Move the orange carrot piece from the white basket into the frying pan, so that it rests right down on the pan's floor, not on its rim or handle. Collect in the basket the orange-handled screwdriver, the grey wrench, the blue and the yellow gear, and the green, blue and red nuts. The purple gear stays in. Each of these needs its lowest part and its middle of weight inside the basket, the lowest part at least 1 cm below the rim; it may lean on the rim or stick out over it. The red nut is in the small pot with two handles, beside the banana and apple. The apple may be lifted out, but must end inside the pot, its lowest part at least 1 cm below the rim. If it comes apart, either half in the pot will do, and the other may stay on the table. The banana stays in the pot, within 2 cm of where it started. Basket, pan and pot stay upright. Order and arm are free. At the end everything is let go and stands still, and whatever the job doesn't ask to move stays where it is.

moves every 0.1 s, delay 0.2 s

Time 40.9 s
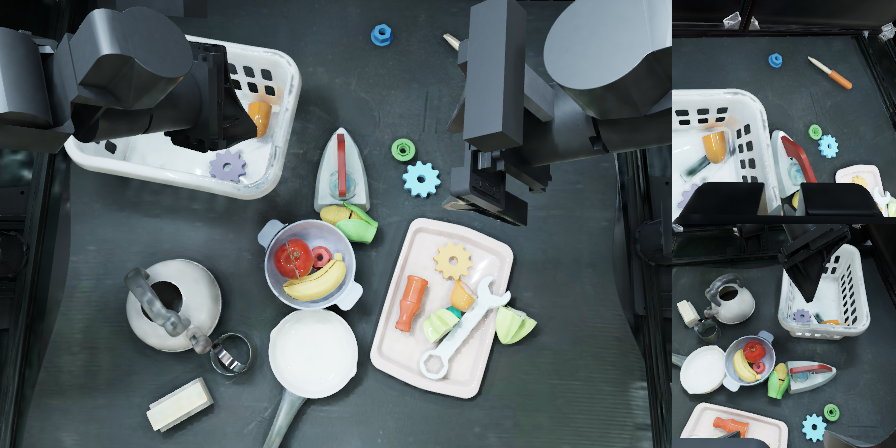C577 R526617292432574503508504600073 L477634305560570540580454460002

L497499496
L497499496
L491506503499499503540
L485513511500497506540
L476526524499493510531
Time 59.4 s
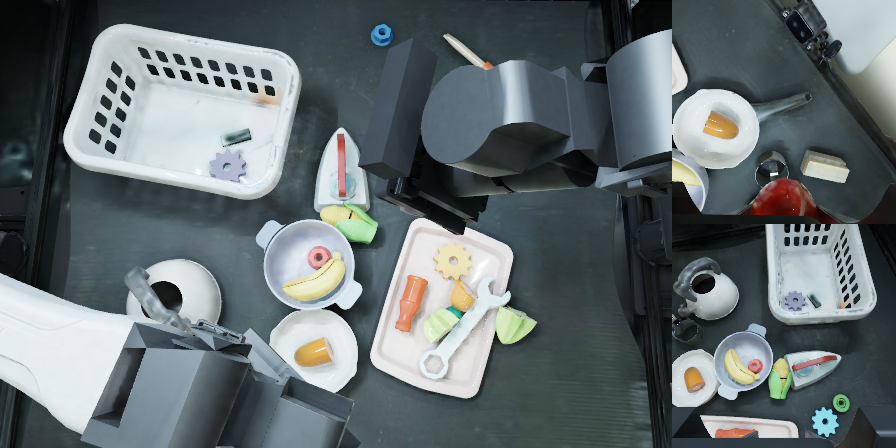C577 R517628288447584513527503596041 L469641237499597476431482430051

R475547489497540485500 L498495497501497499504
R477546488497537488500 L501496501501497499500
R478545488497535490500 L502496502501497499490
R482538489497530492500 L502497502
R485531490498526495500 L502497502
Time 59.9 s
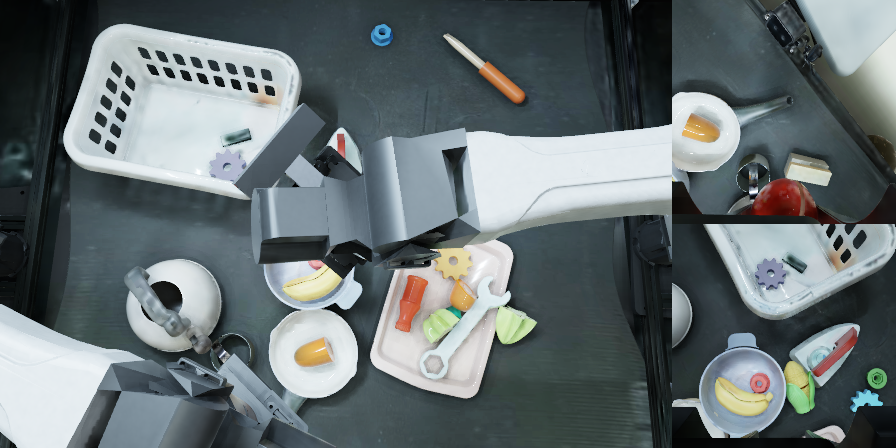C577 R502647281474593525565498576041 L467640233498597476432481429051

R490520493499519497500 L502497502501499499504
R495513494500514498500 L502497501
R499507496500508498500 L501499501500500499490
R502505498501505498500
R504506499501503497500
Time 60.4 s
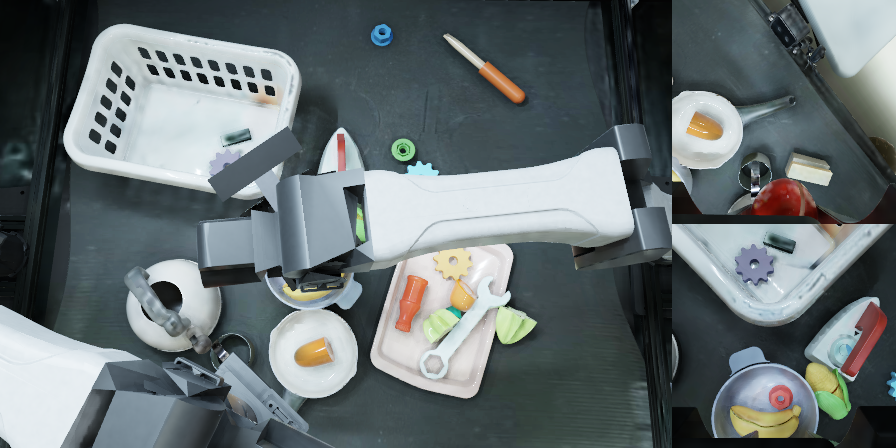C577 R495656277483595527583498556041 L467639233500597477432483428051

R504507499501502497500 L500502500500500500504
R503507499501501498500
R502507499 L500502500500500501490
R502507499
R502507499
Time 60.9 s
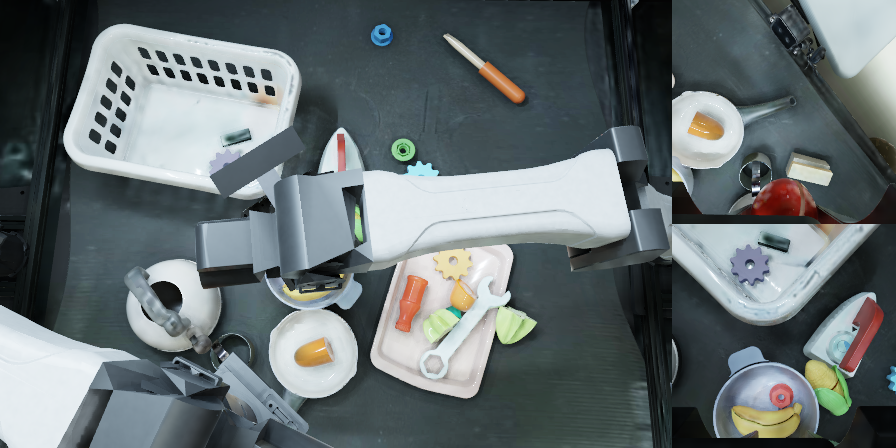C577 R495656277484595527584498554041 L467639233500597477432483428051

R502506500 L500502500500500501504
R502505500
R502503501 L500502500500500500490
hold
hold
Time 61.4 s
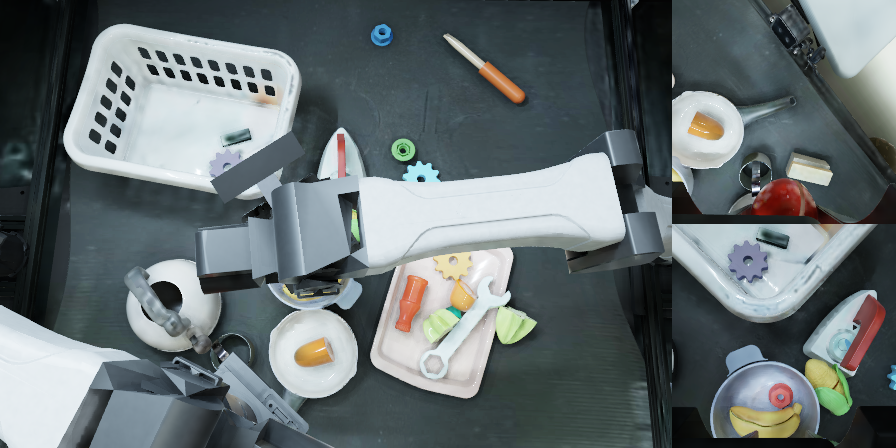C577 R496658277486595528584497554041 L467639233500597477432483428051

R498497500 L501500499500500500504
R498497500 L501499499
R498497500 L501499499500500500490
R498497500
R498497500
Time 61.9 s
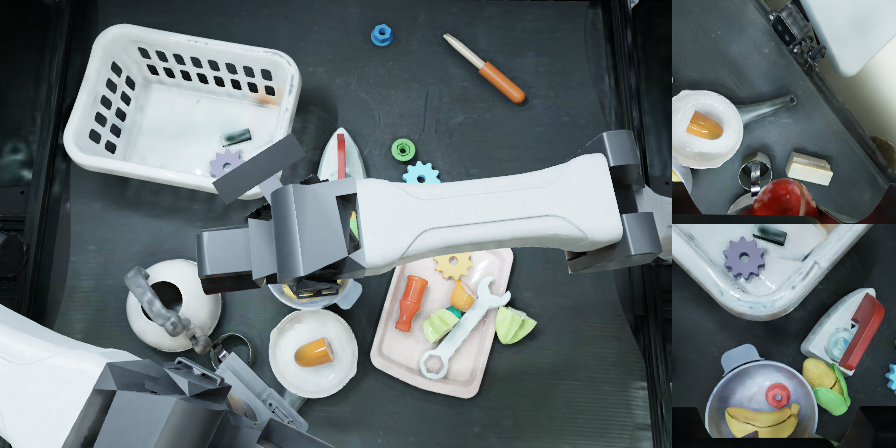C577 R496659277487595529584495554041 L467639233499597477433483428051

R498497500 L501499499500500500504
R498497500
R498497500 L500501500500500500490
R498497500 L499502501
L499502501
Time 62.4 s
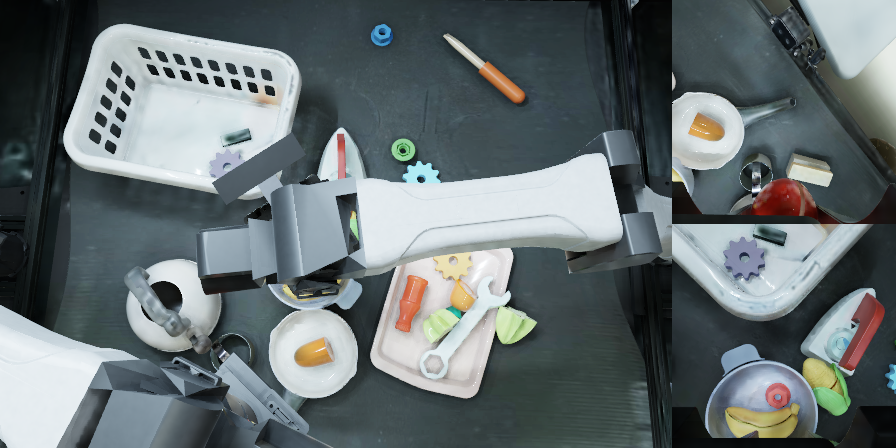C577 R496658277487595529584496554041 L467638233500597477432483428051

L499502501500500501504
L498502501
L498502500500500501490
R495510501499495501500 L498502500
R489519502497491502500 L499502500
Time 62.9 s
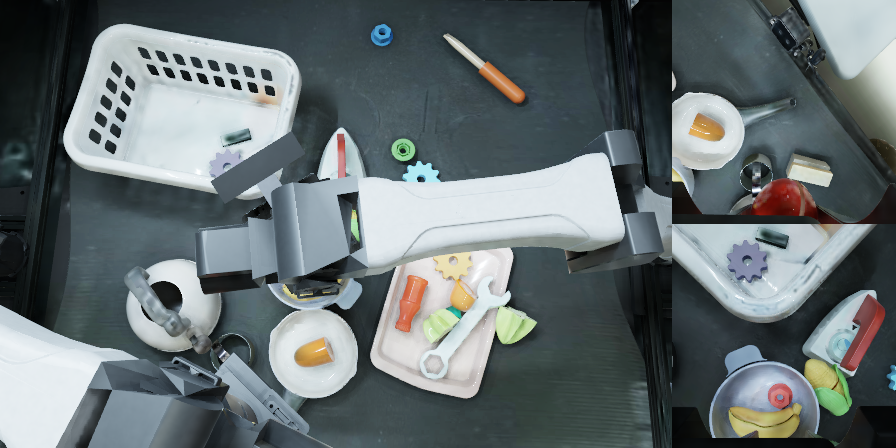C577 R495658277486595528584497554041 L467638233500597477432483428051

R493532504497490500500 L499502500500500501504
R497534504496491499500
R498525505496494501500 L499501500500500500490
R496512505496497503500
R493503504497498505500
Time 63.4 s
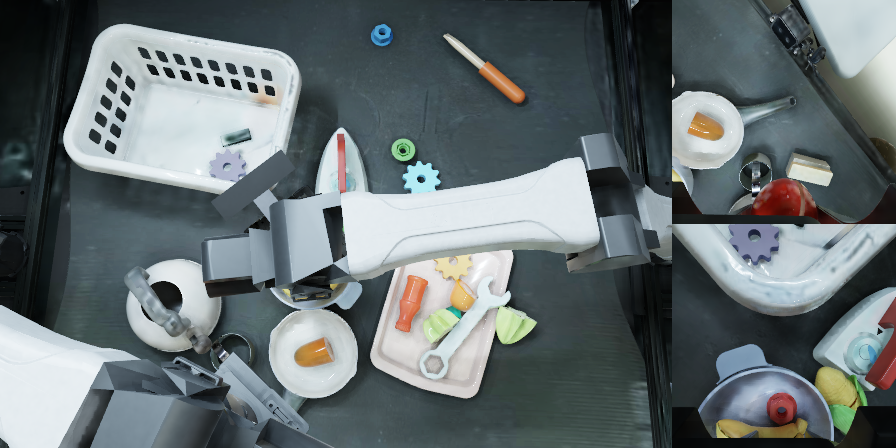C577 R496670277488596527579493561041 L467639233500597477432483428051

R494500501497498505500 L502498499499500499504
R497501501497498504500 L502497499
R499502501497499503500 L502497499499500499490
R500500502497499503500 L502497499
R501502501498499502500 L502498499
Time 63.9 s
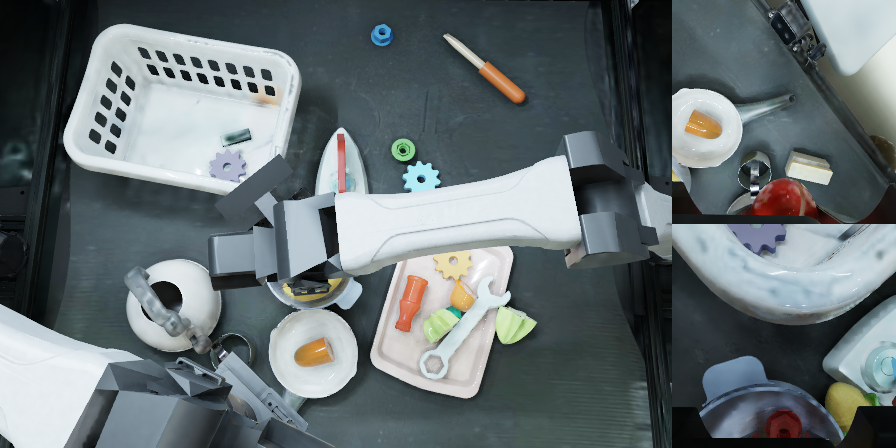C577 R494676278487596526578494562041 L466639233499597477433482428051

R502501501 L502498499500500499504
R502499500 L502498499
R503498500 L502498499500500499490
R504497500
R503497500
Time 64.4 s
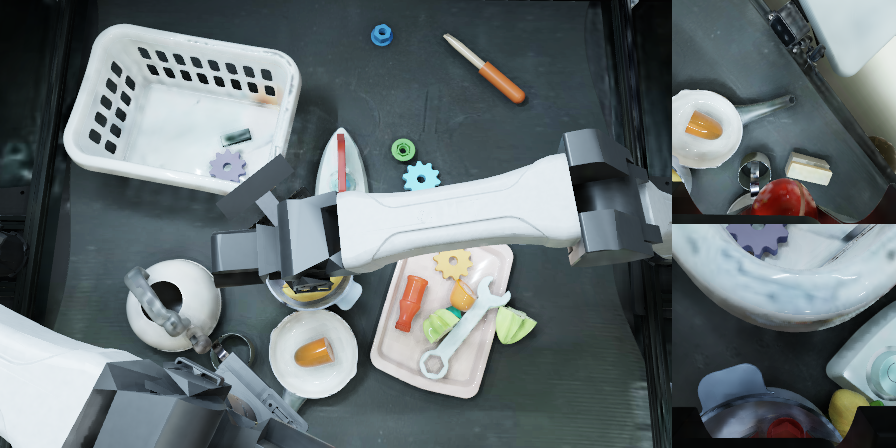C577 R494677279485596525578496562041 L467639233500597477432482428051

R504497500 L500501500500500500504
R504497499
R503497499 L499501500500500500490
R502497499
R501497500
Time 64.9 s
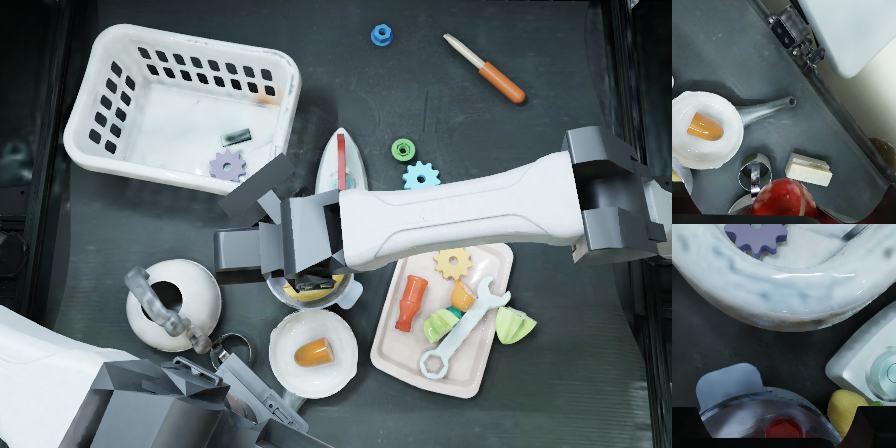C577 R494677279485596525578497563041 L467639233500597477432483428051

R501497500 L500501501501500500504
R501497500
R501498501 L499501501501500501490
R501498501
hold
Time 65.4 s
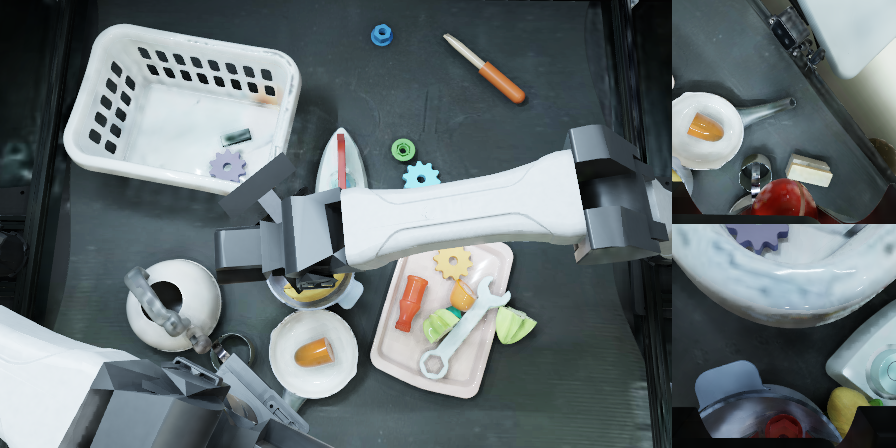C577 R495677279485596523577497563041 L467639233500597476432483428051

L499501501501500501504
hold
L499501501501500501490
hold
hold
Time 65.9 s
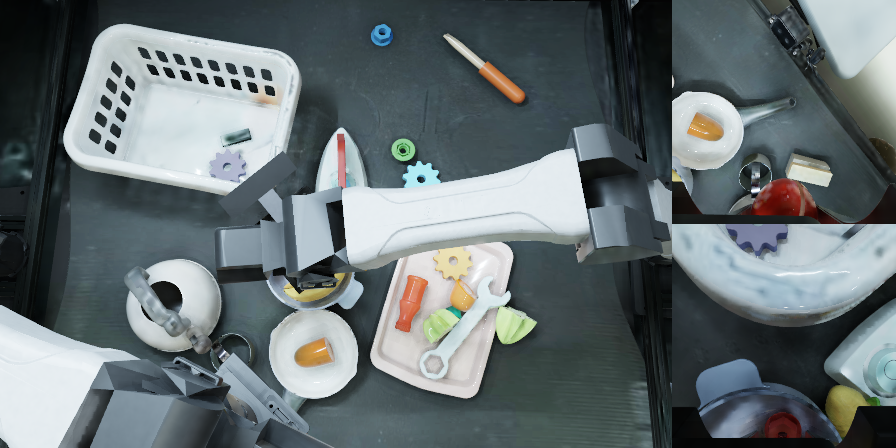C577 R495676279485596523577497563041 L467639233500597477432483428051

L501501500500500500504
hold
L501501500500500500490
R500501501500501500465 L501501500
R499500501500501500465 L501501500
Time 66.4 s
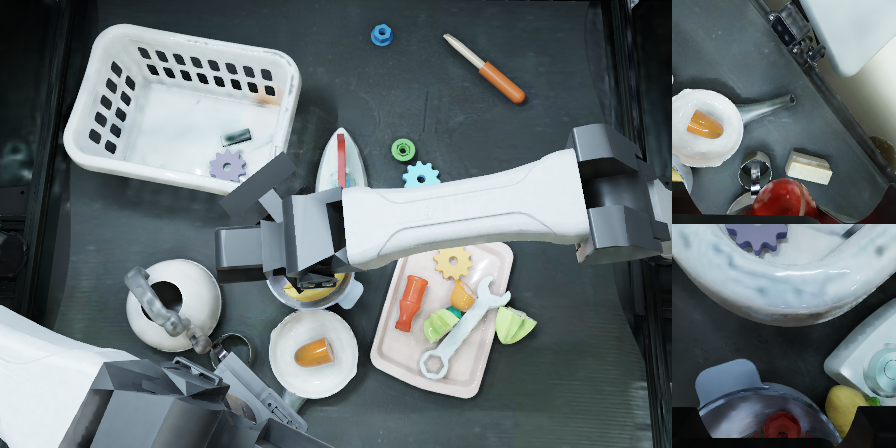C577 R495676279485596523577497563041 L467639233499597477433483428051

R499500501500501500478 L501501499500500500504
R499500501500501500484
R499500501500500500484 L501500500500500500490
R499500501500500500484
hold
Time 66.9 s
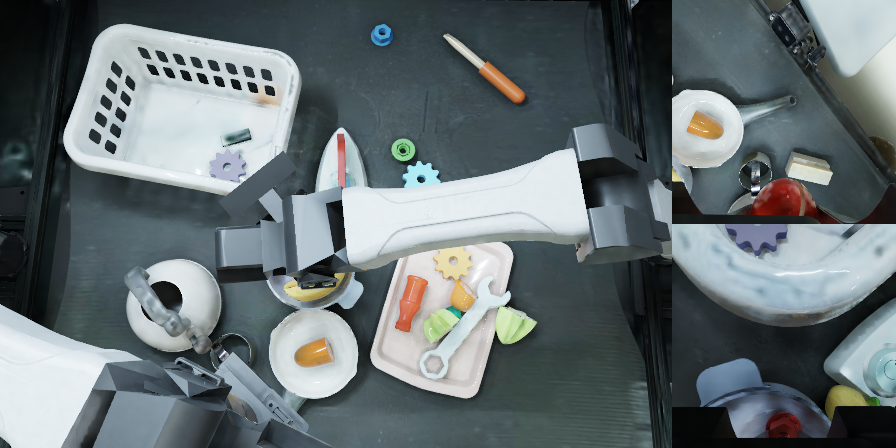C577 R495676279485596523578497563022 L467639233499597477433483428051

L499500500500500500504
hold
L499500500500500500490
hold
hold
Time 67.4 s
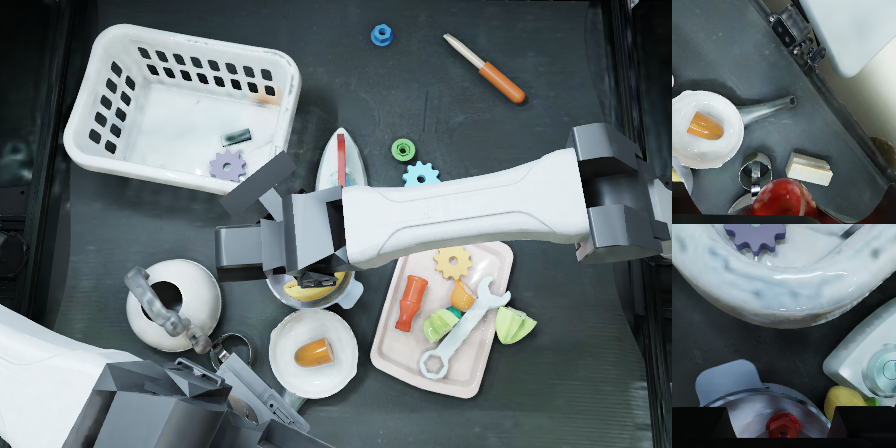C577 R495676279485596523578497563022 L467639233499597477433483428051

R499501499 L500500501500500500504
R499496501500500498490
R499490503500500497490 L500500500500500500490
R495482507500499497490
R496482509499499496490
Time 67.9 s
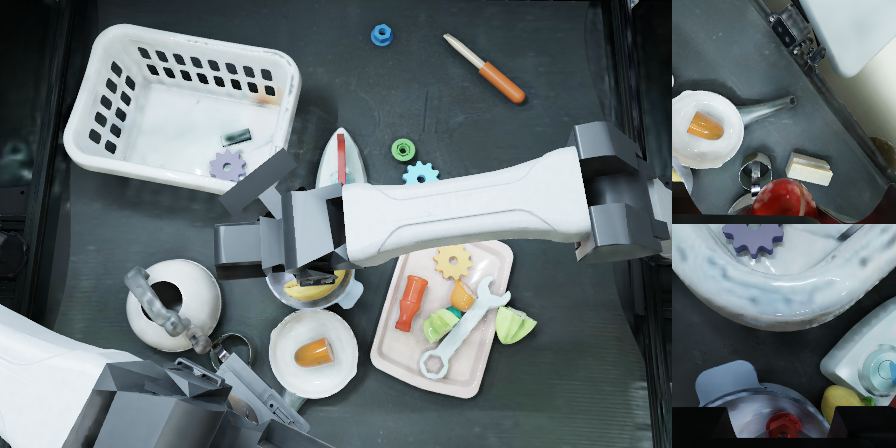C577 R494673279484596523578498563022 L467639233499597477433483428051

R494475510496496499490 L500500500500500500504
R493468509494493502490
R497453516491489508490 L500500500500500500490
R500441524488485514490
R492442542507487515490
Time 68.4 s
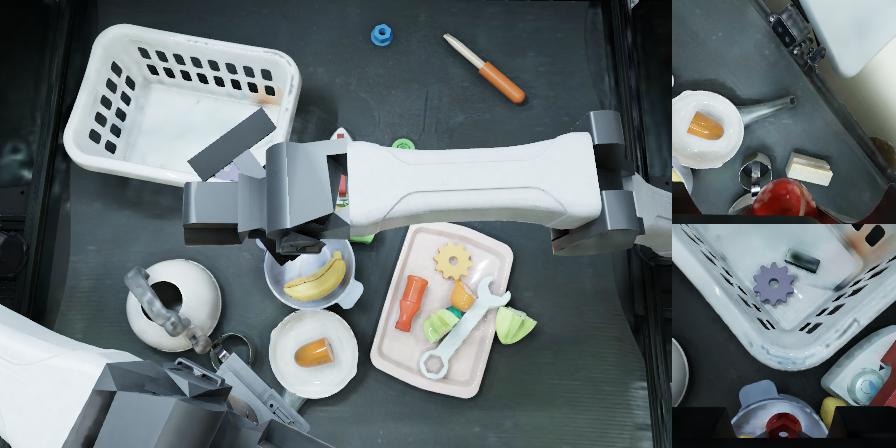C577 R486657285474595519576508564022 L467639233499597477433483428051

R477437557528489519490 L500500500500500500504
R448454550537487522490
R430474538539484521490 L500500500500500500490
R420496538529478521490
R417516542520474519490
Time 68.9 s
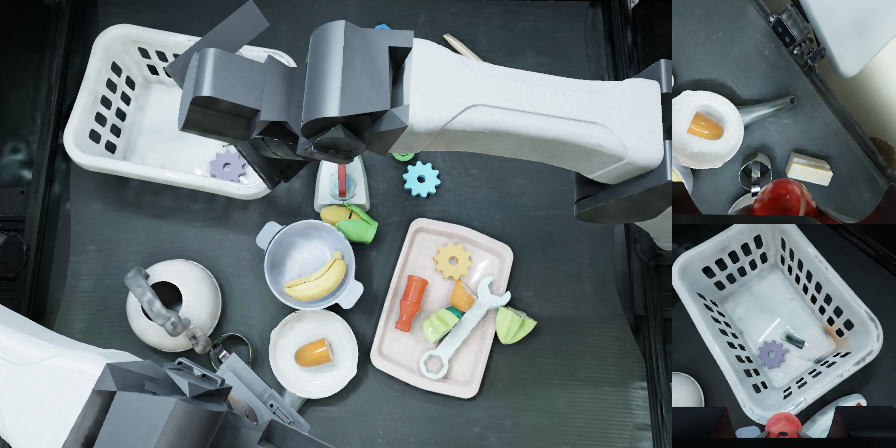C577 R480639303455584531567509573022 L467639233499597477433483428051

R423539550513472515490 L500500500500500500504
R430553558509471514490
R440561554508476513490 L500500500500500500490
R445560541507481514490
R453554518507487512490
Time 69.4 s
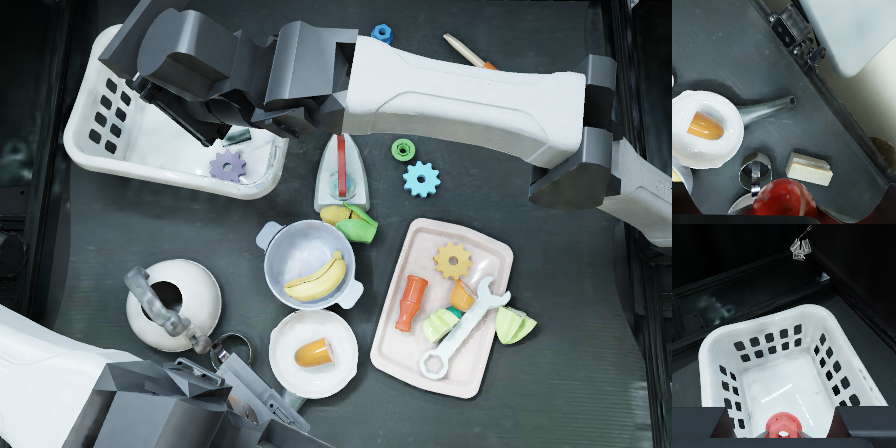C577 R454647322430565530544506590022 L467639233499597477433483428051

R459552501506491510490 L500500500500500500504
R467540489505494507490
R474528488504496507490 L500500500500500500490
R480514488503497506490
R485505490502497505490
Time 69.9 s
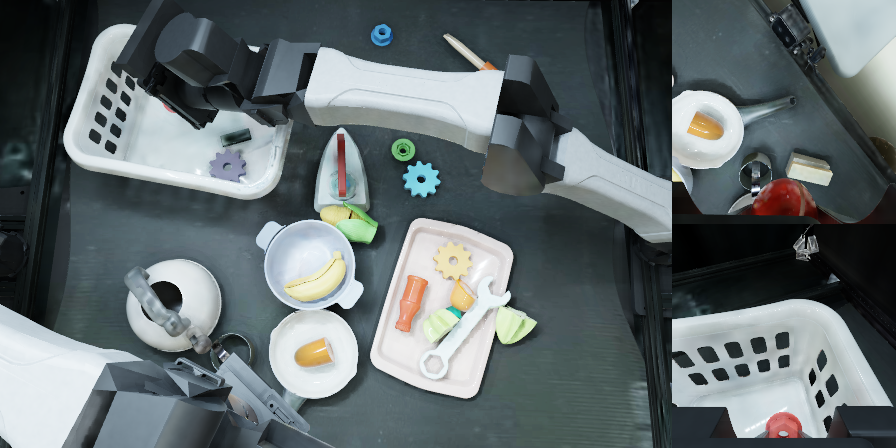C577 R442670333423558528536504593022 L467639233499597477433483428051

R489505492502498503490 L500500500500500500504
R492508493501498502490
R493510493 L500500500500500500490
R494513492
R496514492
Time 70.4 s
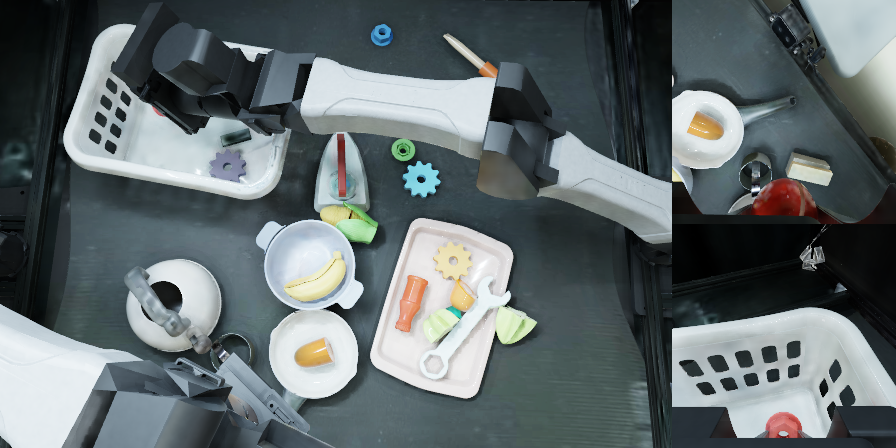C577 R440668333420553528536505593022 L467639233499597477433483428051

R498514493 L500500500500500500504
R500509495
R501504499 L500500500500500500490
R501502501
R502502502
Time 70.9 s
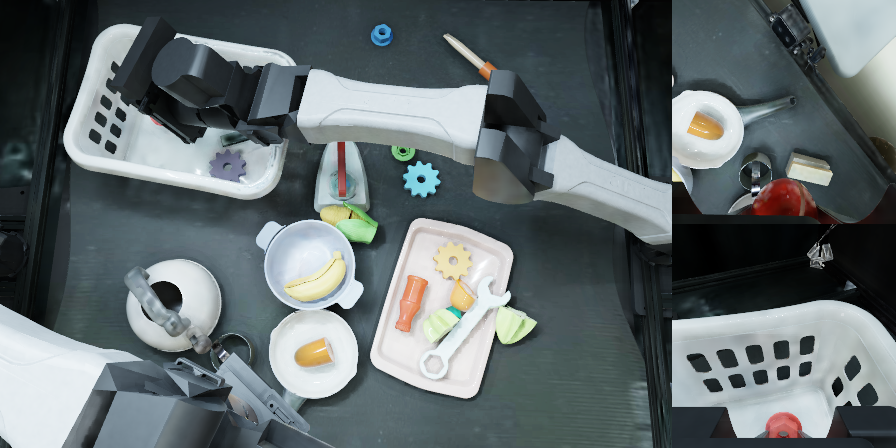C577 R438671331419553527534504594022 L467639233499597477433483428051

R502501502 L500500500500500500504
R502501502
R501499501 L500500500500500500490
R501498501
R501498500
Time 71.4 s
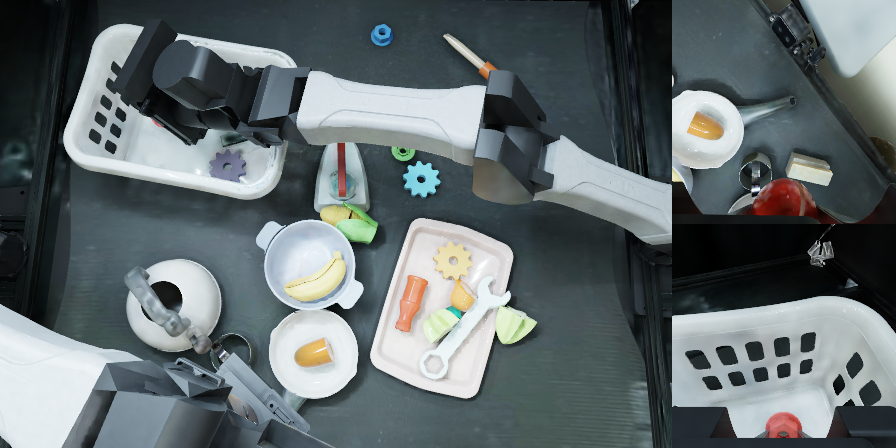C577 R438672330420553527534504594022 L467639233499597477433483428051

L500500500500500500504
R500498500
R500495500 L500500500500500500490
R499495501
R499495500
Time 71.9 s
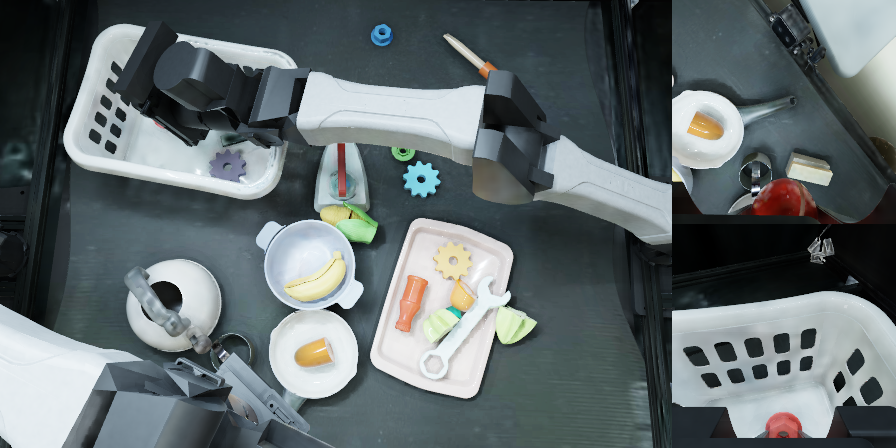C577 R439673330420554527534504594022 L467639233499597477433483428051

R499495500501500500540 L500500500500500500504
R499495500501500500540
R499495501501500500540 L500500500500500500490
R500498501500500500523
R501502500
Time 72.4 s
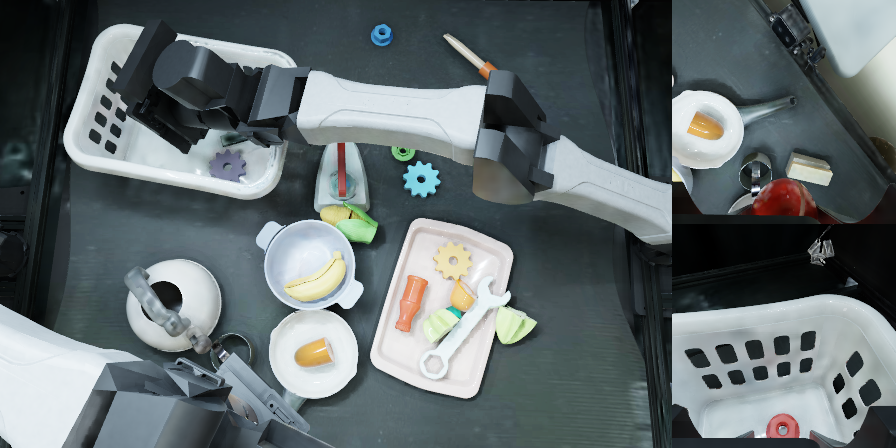C577 R438671330419553527534504594067 L467639233499597477433483428051

R502506500 L500500500500500500504
R501506499
R500504499 L500500500500500500490
R500504500
R506489496496500499500
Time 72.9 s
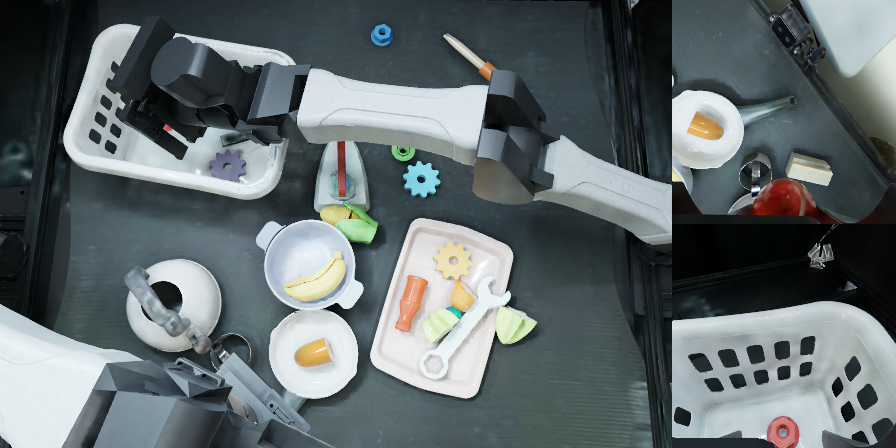C577 R438671330420553527534504594070 L467639233499597477433483428051

R512476492493501498500 L500500500500500500504
R522453487488502498500
R528425484485503500500 L500500500500500500490
R535395482484504505500
R540379483484506508500
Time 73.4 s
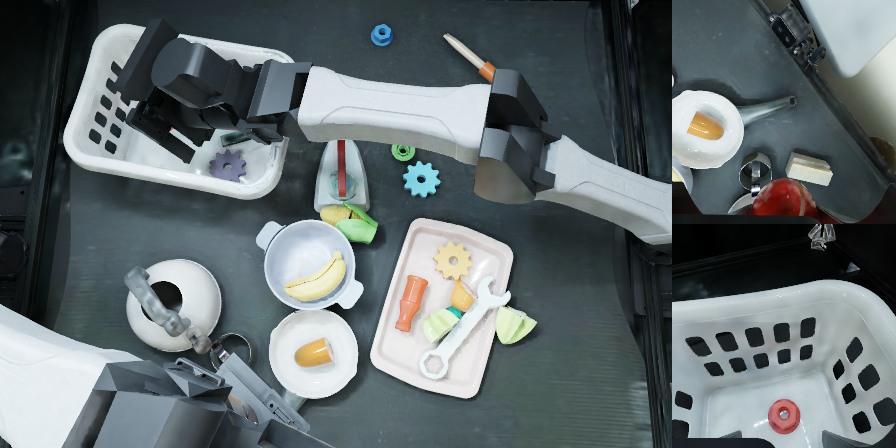C577 R443671328424561524535507593070 L467639233499597477433483428051

R552389485487507507500 L500500500500500500504
R561410487489509504500
R574457485492509495500 L500500500500500500490
R579489485495509490500
R582518483497509486500
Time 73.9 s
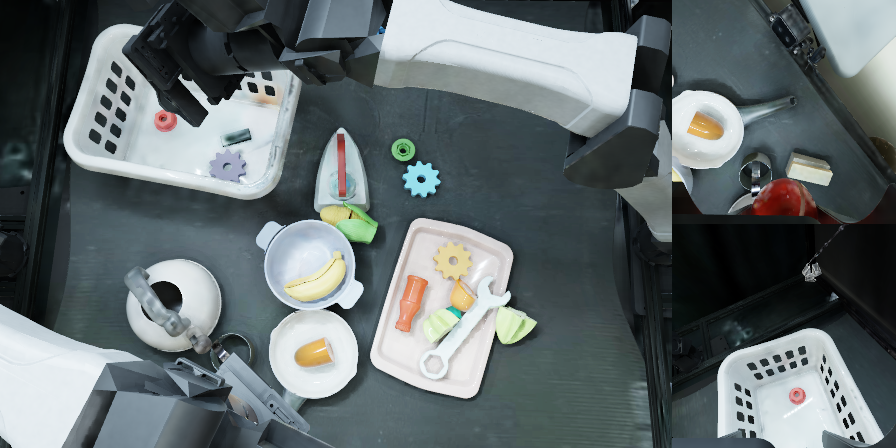C577 R462630322422559520540523589070 L467639233499597477433483428051

R581527482499509485500 L500500500500500500504
R577527482502508489500
R573522482503507493500 L500500500500500500490
R570522480504507496500 L508505511500501500490
R564523481505507499500 L516510521501502500490
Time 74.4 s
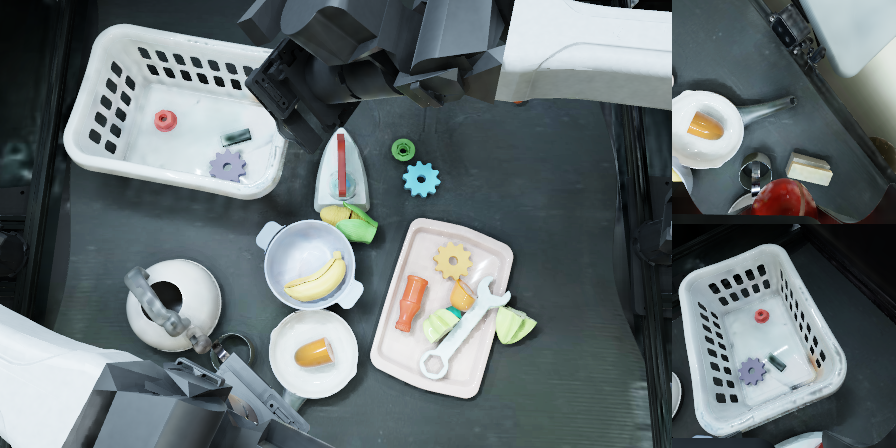C577 R497645315442578523552513584070 L467639233499597477433483428051

R559530484504508500500 L529518541501503500504
R556537486503508500500 L540526558502503501500
R544541490502508501500 L542532571502503501490
R535542492502507502500 L540532575502505501490
R518537498502505504500 L536532571501505498490
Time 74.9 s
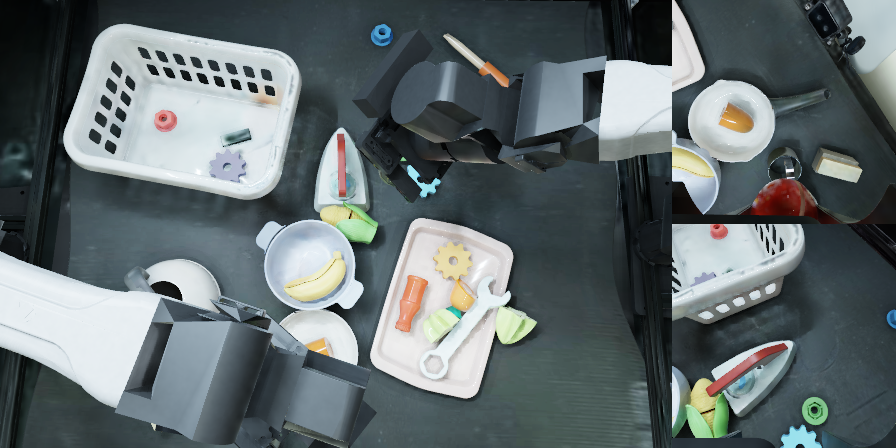C577 R526663308454584528558505582070 L476645250497598479436482426051

R506533502502504505500 L535533567501505495504
R496521505502504506500 L525541544501505496500
R492517507502503506500 L515550525501506498490
R494510506502503505500 L504549508500506501490
R496504504502503505500 L501543498500506501490
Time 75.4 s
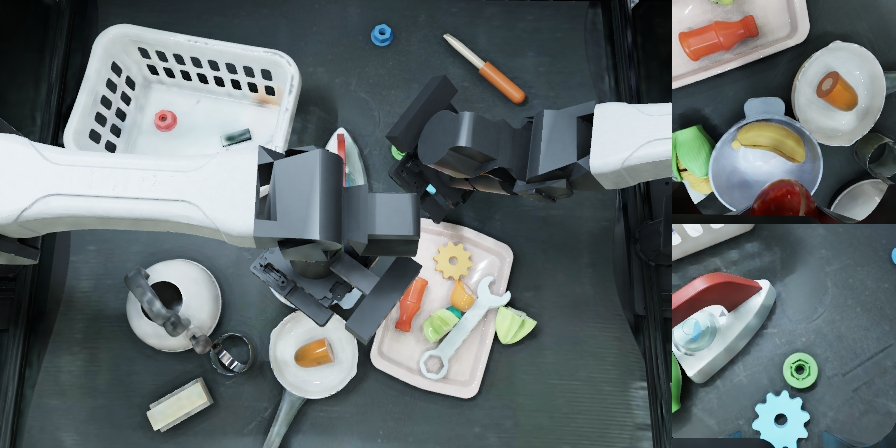C577 R533676306457586528560503580070 L485657275499598480438484424051

R498500504502502504500 L505525497499504499504
R499500503502502504500 L507512496499503497500
R501501503501502503500 L507505496499503498490
R502501503501502502500 L504504496499503499490
R502500502 L502504496499503500490
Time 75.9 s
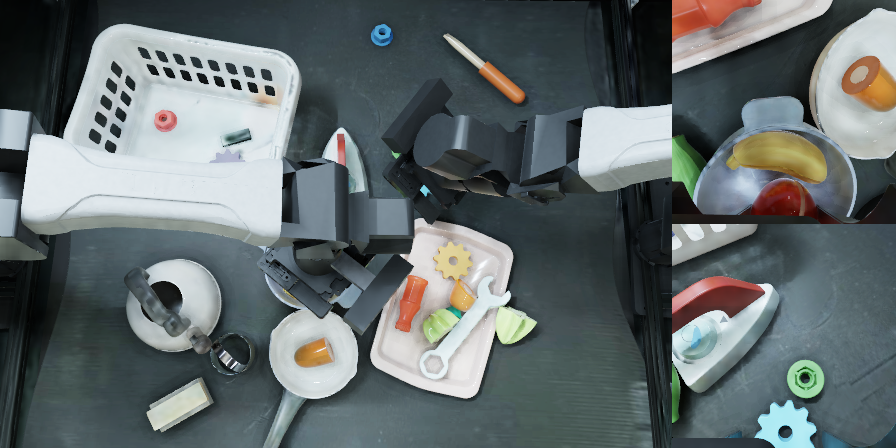C577 R531678307455585529560504580070 L484668277496598481436483425051

R500497503501502502500 L502504497499503500504
R499497502 L502504497
R500497501 L502502497499502499490
R500497501 L502501497
R500497501 L501499498
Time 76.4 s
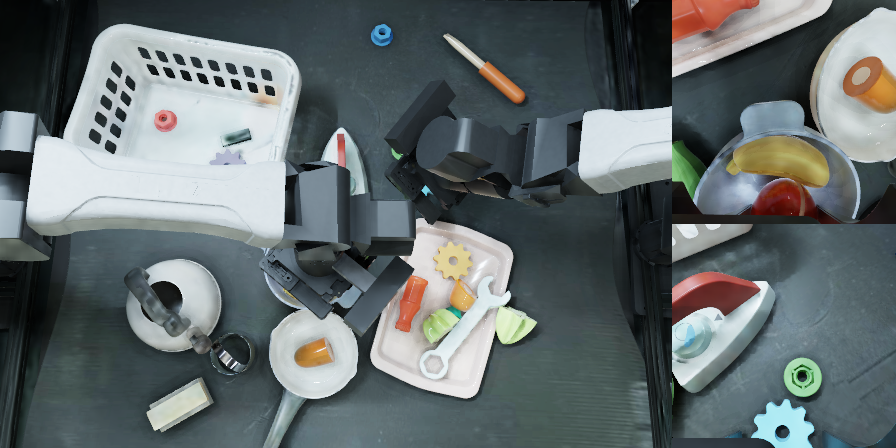C577 R532679307455584530561504579070 L485669276495598481435482426051

R499498501 L500499499500500500504
hold
L499499499500500500490
hold
R500500499500500500460 L499499499500500500515
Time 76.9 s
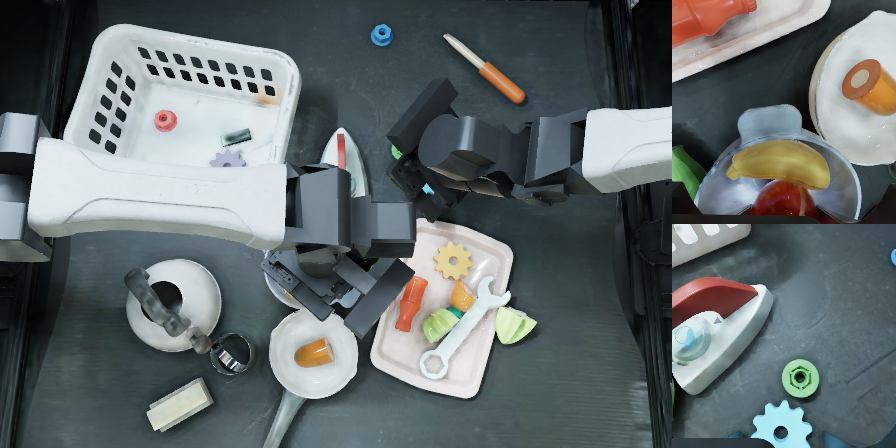C577 R532678307454583531561504579070 L485670276496598481434483427051

R500500499500500500460 L499499499500500500516
R500500499500500500464 L499499500500500500513
R500500499500500500473
R500500499500500500473
R500500499500500500473
